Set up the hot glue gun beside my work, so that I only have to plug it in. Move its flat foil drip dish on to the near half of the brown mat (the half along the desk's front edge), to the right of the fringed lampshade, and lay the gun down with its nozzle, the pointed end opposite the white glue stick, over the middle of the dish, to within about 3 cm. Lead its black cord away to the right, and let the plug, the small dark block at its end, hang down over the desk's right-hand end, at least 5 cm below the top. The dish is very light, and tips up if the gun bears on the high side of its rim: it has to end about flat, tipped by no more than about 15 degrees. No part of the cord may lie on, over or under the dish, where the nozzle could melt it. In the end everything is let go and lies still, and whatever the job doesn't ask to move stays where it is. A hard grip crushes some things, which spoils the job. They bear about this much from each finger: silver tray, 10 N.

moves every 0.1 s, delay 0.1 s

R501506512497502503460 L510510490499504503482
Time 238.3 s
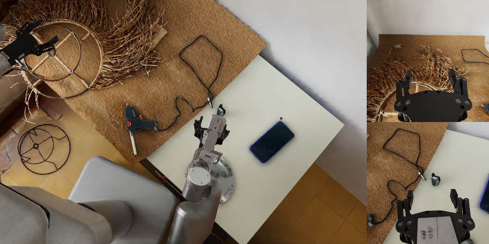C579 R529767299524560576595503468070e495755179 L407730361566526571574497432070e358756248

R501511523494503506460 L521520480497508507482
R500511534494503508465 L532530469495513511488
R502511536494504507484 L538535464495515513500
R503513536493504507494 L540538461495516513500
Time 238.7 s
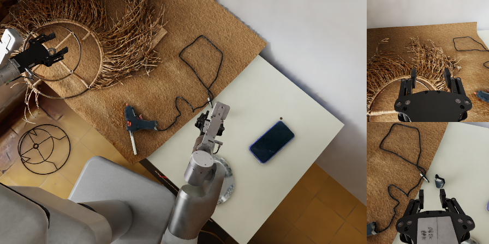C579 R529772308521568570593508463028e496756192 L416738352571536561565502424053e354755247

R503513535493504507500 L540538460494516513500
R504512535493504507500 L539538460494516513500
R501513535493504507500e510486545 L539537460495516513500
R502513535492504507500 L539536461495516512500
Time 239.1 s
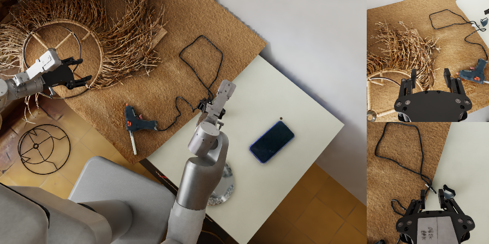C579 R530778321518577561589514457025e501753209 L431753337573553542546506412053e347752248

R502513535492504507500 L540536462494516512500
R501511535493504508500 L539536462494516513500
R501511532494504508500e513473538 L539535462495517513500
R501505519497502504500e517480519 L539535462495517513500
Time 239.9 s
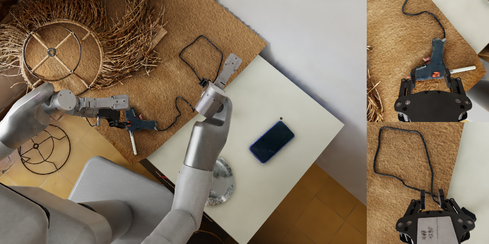C579 R531785337511586550584519449025e506742230 L460782307559581503504500400053e354749270

Re511495497 L506504495
R504500498
hold
R498500500
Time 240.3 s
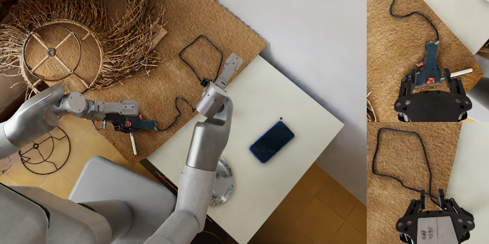C579 R532785337512586549584518449025e508741229 L463784305557582500500500400053e357749273

R498500500
hold
hold
hold
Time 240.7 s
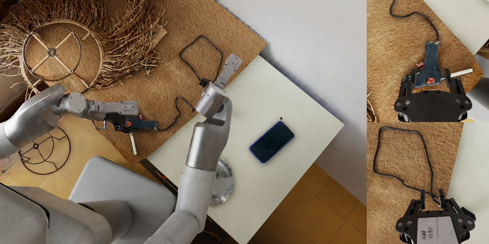C579 R531785337511586549584519449025e509741229 L463784305557582500500500400053e357749273

hold
hold
R503516509 L509510498
R507531518 L518520497499500501500
R508536515 L524528495
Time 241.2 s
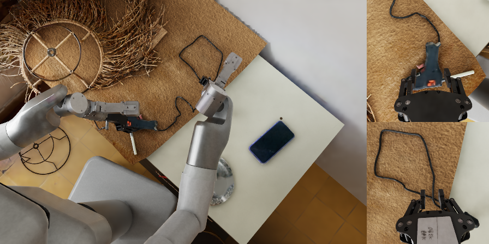C579 R532789340511585551584520449025e509740230 L465787305557582500500500400053e359750272

R506529512 L526530497500501500500
R501516507 L520525497
R499506502 L513519498
Re504496501 L506509500
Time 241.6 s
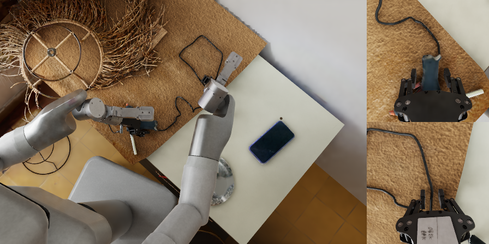C579 R534798344511586550584519449025e511736235 L474797304557582499499500400053e366753270

Re504496501 L502503499
R502501499
hold
hold
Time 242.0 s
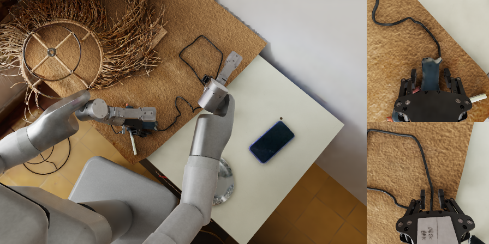C579 R534798344511586550584519449025e512735235 L475799304557582499499499400053e367753269

hold
hold
hold
hold
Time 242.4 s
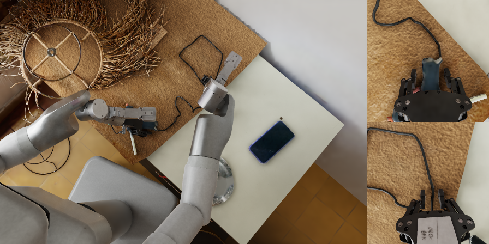C579 R533798344511586550584519449025e511735235 L475799304557582499499500400053e367753269

hold
hold
R501500499499501500475 L500500500500500500460
R501500499499501500475 L500500500500500500460
R499499501500500500486 L500500500500500500460
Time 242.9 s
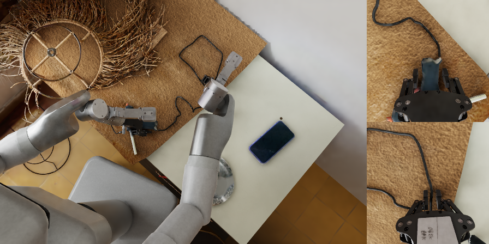C579 R534798344512586549583518448009e511735235 L475798304557582499499500400046e367753269

L500500500500500500460
L500500500500500500460
hold
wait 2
R501486502503500497497
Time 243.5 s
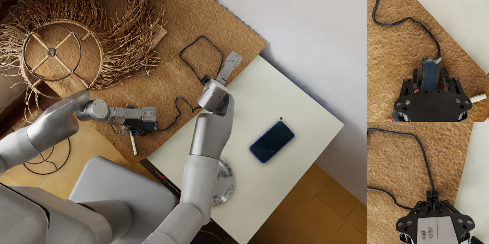C579 R534798344511586549583518448004e511735235 L475798304557582499499500400046e367753269

R501472503506501493497
R501463504509501490497
R500462504509501490497
R502459503509502489497
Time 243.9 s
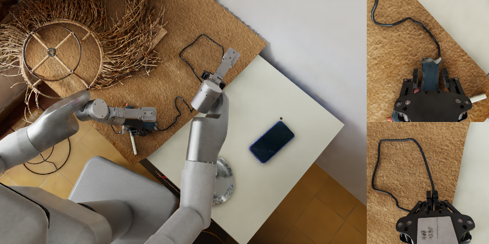C579 R534787346521580556585514448004e511738231 L475798304557582499499500400046e367753269

R503455504510502488497
R503452504511501488497
R503451503511501487497
R503454502510502487497
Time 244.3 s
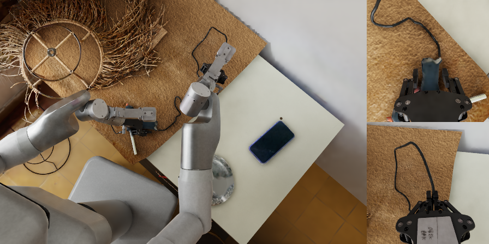C579 R536768348536566566585506448004e512740228 L475798304557582499499500400046e367753269

R502459502509501489497
R501477501505500494497 Le503502496
R502493499 Le503502496
R501501499
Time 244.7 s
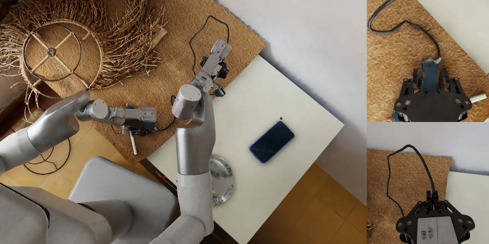C579 R536754349544555571585501447004e513740226 L475798304557582499499500400046e368753269

hold
hold
hold
R510503483499499500497
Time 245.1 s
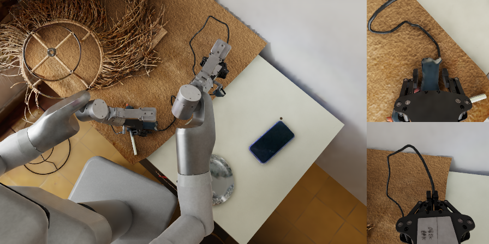C579 R536755348544555571585501447004e513740225 L475798304557582499499500400046e368754268

R519505466498498501497
R531507450498498501497 L500491501
R533508444498497500497 L500481500
R535509440497496500497 L502473503
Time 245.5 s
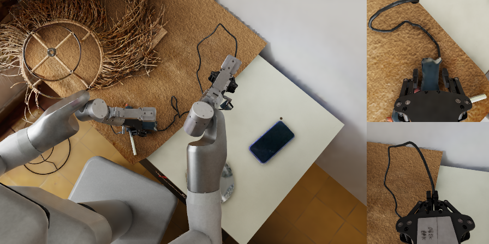C579 R544756335541556572587501450004e519741212 L474797303556583499500499400046e368753269

R534509440497496500497 L503472505
R536508440497497500497 L508476512
R534509440496497500497 L512479519
R535509440496497500497 L517484525
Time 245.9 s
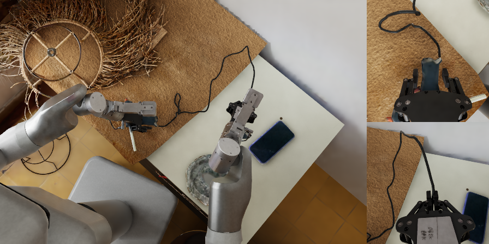C579 R556759312535559572590501456004e529735187 L476788307557582499500499400046e370751274

R535509439496497500497 L519487527e525491518
R535510438496497500497 L520490528e525490517
R534511439496496500497 L520490530
R534512438495496500497e494461456 L520489530
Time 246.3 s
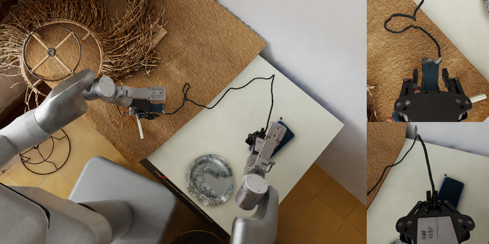C579 R569762289530562573592501461004e533719164 L483784317556583499499499400046e379747282

R535514437495497500497e485479463 L520489530
R535514436496498501497 L520489530
R535513436496498502497 L520490530
R536512437496499502497 L520489529
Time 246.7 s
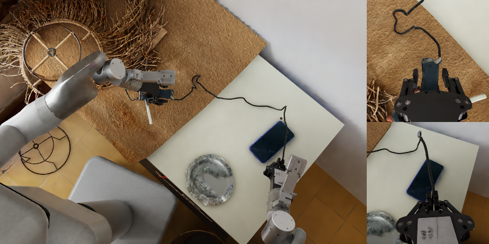C579 R582765266524565572595500468004e529709150 L490781329556583499499500400046e388741288

R537510438497499501497 L520489529
R535513440497498501497 L519489529e522473519
R533516441497498501497 L519490528e522471518
R528526449497499501497 L510494519
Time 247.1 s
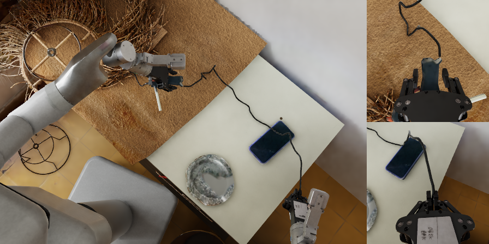C579 R594769243519568571596500473004e524707144 L498778339557582499499499400046e396733294

R523535456 L504496506
R514543468498503501497e501510505
R510546477499506501497
R504545489501506500497
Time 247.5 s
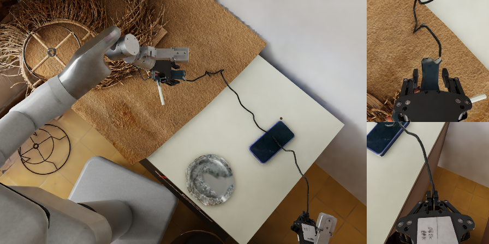C579 R602784227520570568596500472004e524708144 L500777343557582499500499400046e399730296

R501546493501505500497 Le497495505
R498545496501505501497 Le497494506
R498544497501505500497 L497500503
R498544498501505500497
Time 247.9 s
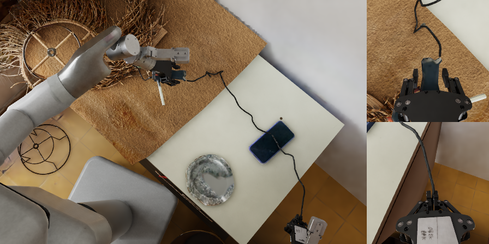C579 R602802224525569568594500465004e524716148 L500777342557582499499500400046e398729297

R498545499501505501497
R499541499502504500497
R499538500502504500497
R499523500501503501497
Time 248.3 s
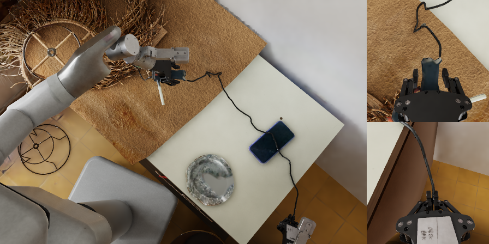C579 R602818223529568567592500461004e522726154 L500777342557582499499499400046e398729298

R499508501
hold
hold
hold
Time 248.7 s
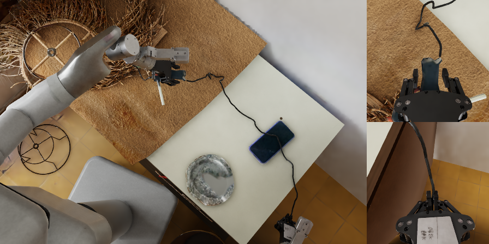C579 R601822224530568567591501459004e521729157 L500777342557582499499500400046e398728298

hold
hold
hold
R500500499500500500518
R500500500500500500518
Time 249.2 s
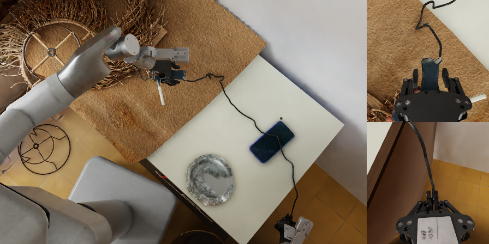C579 R601822223530568567591501459005e521729157 L500776342557582499499500400046e398728298

R500500500500500500514
hold
hold
hold
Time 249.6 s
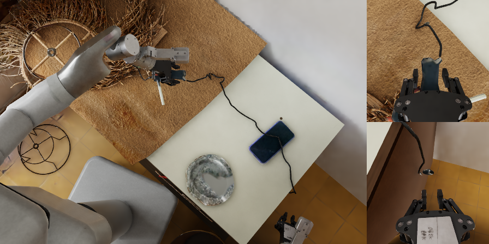C579 R601822223530568567591501459020e521729157 L500776342557582499499500400046e398728298

hold
R501483499500496497500
R501467499501491494500
R504447499502485490500
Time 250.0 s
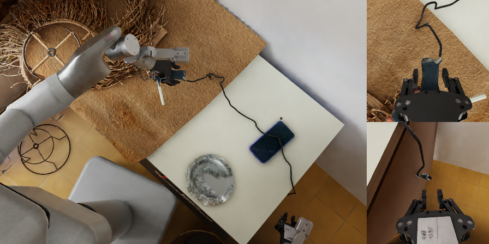C579 R601818223529567569593499462020e522727154 L500776342557582499499500400046e398728298

R503439497502483489500
R500434497502481487500
R495436497501480486500
R479447499501478486500
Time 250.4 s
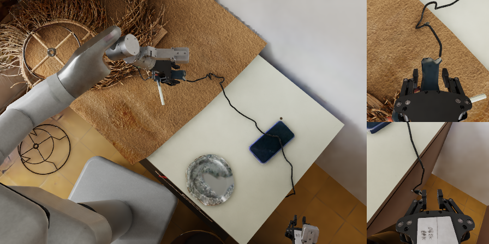C579 R602793223522559578598483485020e523714146 L500776342557582499499500400046e398728298

R464456501502477485500
R447477502503478486500
R438491503503480487500
R432501505502481489500
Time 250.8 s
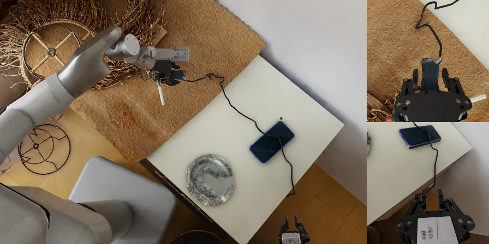C579 R586778225508553584591462515020e517706138 L500776342557582499499500400046e398728298

R432502507502482489500
R432503507503482490500e469506485
R432502507503482490500e468509487
R434502508504483489500
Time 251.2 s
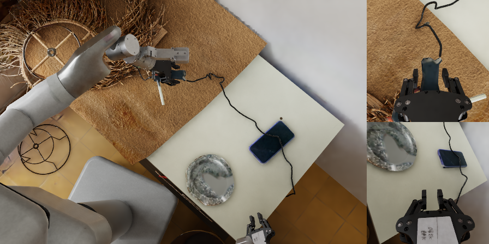C579 R559780227493551586576447537020e506707131 L500776342557582499499500400046e398728298

R433501509504483489500
R435504508503483490500
R438505508503483490500
R451512510503490495500
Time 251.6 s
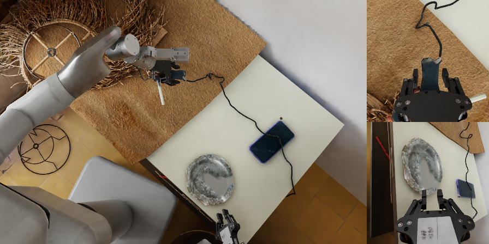C579 R533782230480551584555435552020e494711128 L500776342557582499499500400046e398728298

R462517511502497499500
R471520510
R476519510
R487510507
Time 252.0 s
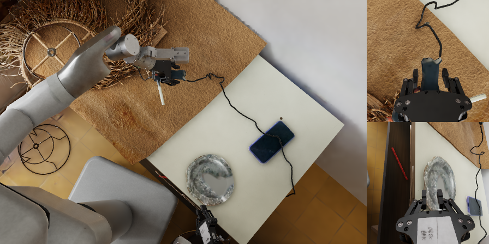C579 R518789233477550583549432555020e486716128 L500776342557582499499500400046e398728298

R495503504
hold
hold
hold
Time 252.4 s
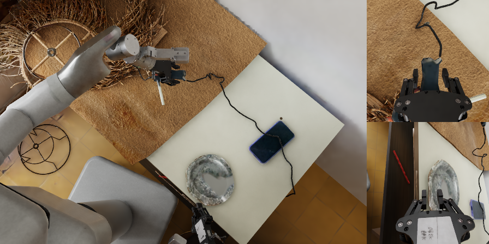C579 R516791234477550584550432554020e484719130 L500776342557582499499500400046e398728298

hold
R496507510500499500493
R492515519500499500493
R492514521501499500495
R494510519
R496508516
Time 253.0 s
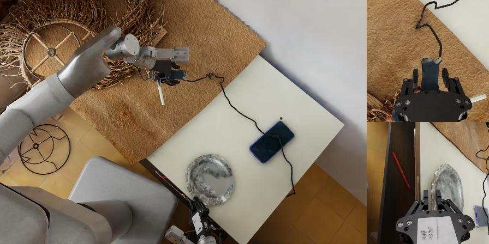C579 R514796240476550583549432555014e485724132 L500776342557582499499500400046e398728298

R496507514
R498504508
R499502503
hold
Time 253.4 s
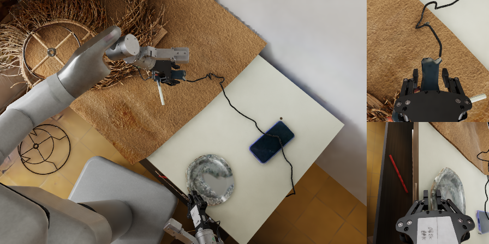C579 R513798245476549584549432554014e485727135 L500776342557582499499500400046e398728298

hold
hold
hold
R500500500500500500491
R500500500500500500491
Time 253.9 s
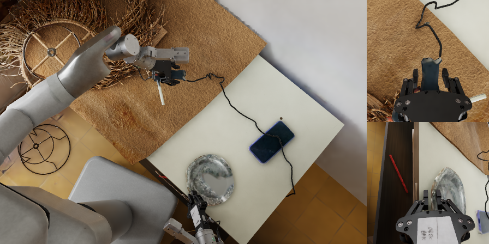C579 R513798245476549584549432554012e485728135 L500776342557582499499500400046e398728298

R500500500500500500495
hold
hold
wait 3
R498488503
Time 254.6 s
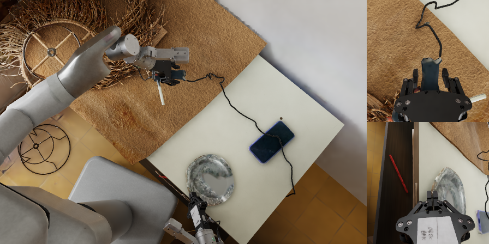C579 R513798245476549584549432554003e485727135 L500776342557582499499500400046e398728298

R496476507
R489472518
R483475527
R475483539
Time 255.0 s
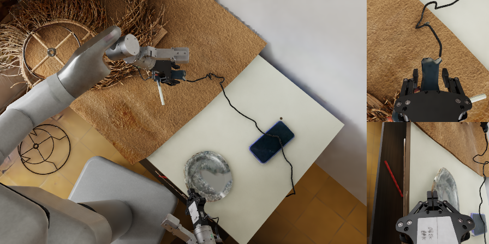C579 R510791249477550583549432555002e485727134 L500776342557582499499500400046e398728298

R471490547
R468493551
R469493552
R469493552
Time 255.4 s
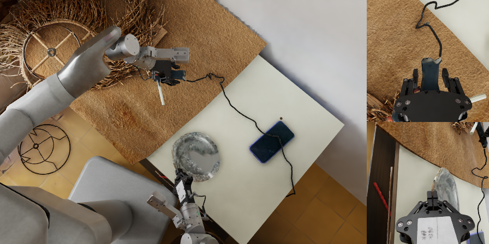C579 R500789267477551583549433555002e485735141 L500776342557582499499500400046e398728298

R469493552e505529533
R468493553e504528537
R469495552
R469495552
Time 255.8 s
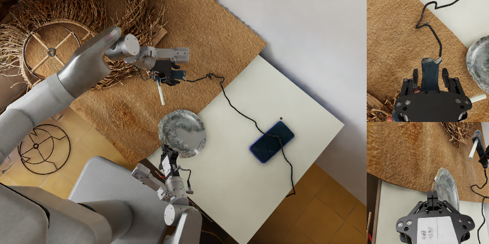C579 R488788287477551583549432555002e486746154 L500776342557582499499500400046e398728298

R469495551
R472495546
R475495541
R486497523
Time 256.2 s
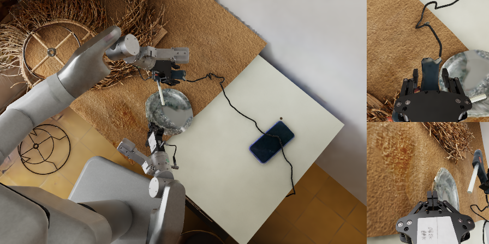C579 R477787305477550583549432555002e483755169 L500776342557582499499500400046e398728298

R495498508e504502507
Re505499500
hold
hold
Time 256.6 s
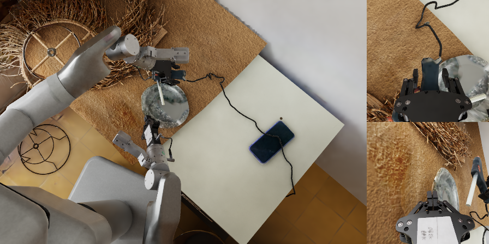C579 R474787309476549584549432554002e483756174 L500776342557582499499500400046e398728298

hold
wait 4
L507487494500503500490
L515473487500505500490
L522460482500507500490
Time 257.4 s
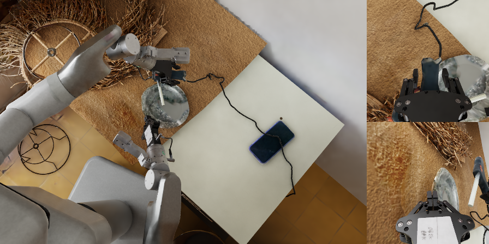C579 R475787309476549584549432554002e483756174 L501774341556583498497499400046e399727298

L525455479500508500490
L523457482501507500490
L521462484501507499490e512472510
L512480490500504500490e505481507
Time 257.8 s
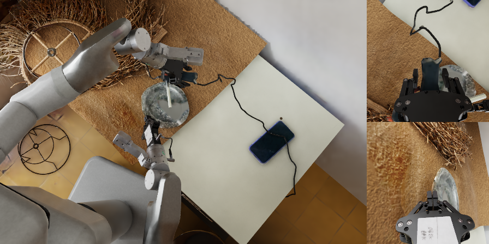C579 R475787309476549584549432554002e483756174 L510757333556582492487498401046e405719301

L502494500
L499502501
hold
hold
